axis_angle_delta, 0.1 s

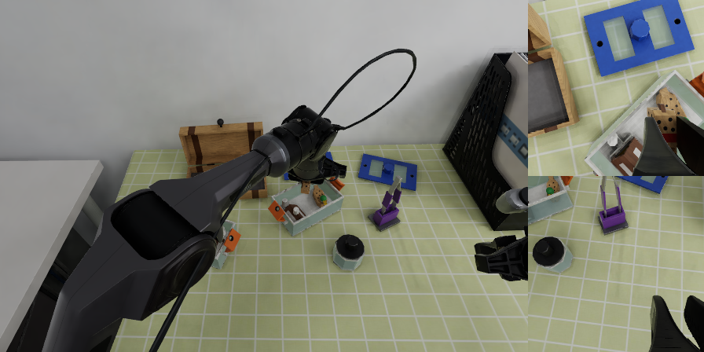R 225 -279 164, 57 5 -82, 9 -100 0, 21. L 442 -36 90, 41 -10 -91, -23 -97 0, 17. Camera 13 42 567, 67 2 -74, 0 -100 -3

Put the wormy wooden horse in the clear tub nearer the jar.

right position: 0.0 0.0 0.0; rotation: -0.55 0.63 -0.55 0.1; gripper: 2.1
left position: -0.4 -0.4 -0.4; rotation: 0.31 0.91 -0.27 0.3; gripper: 1.2
